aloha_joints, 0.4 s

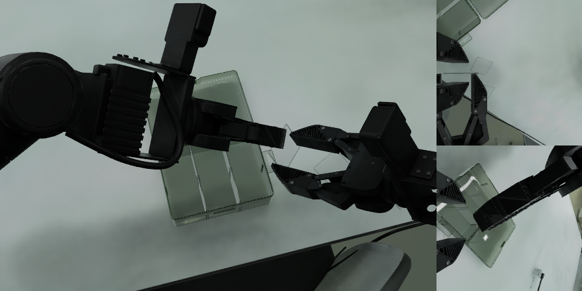R joints -61 -79 103 -128 -62 3 -13, 396 -146 144, 58 58 -58, 71 -71 0, 49. L joints -69 27 -80 -88 116 50 17, 414 -117 174, 1 -70 -71, -58 -58 57, 29. Camera 149 19 845, 37 -9 -93, -24 -97 0
[-1.211, 0.463, -1.388, -1.536, 2.020, 0.871, 0.288, 0.27, -1.065, -1.382, 1.801, -2.227, -1.080, 0.053, -0.221, 0.45]

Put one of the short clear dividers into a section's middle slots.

[-1.194, 0.420, -1.403, -1.496, 1.998, 0.851, 0.280, 0.00, -1.065, -1.382, 1.801, -2.227, -1.080, 0.052, -0.221, 0.33]
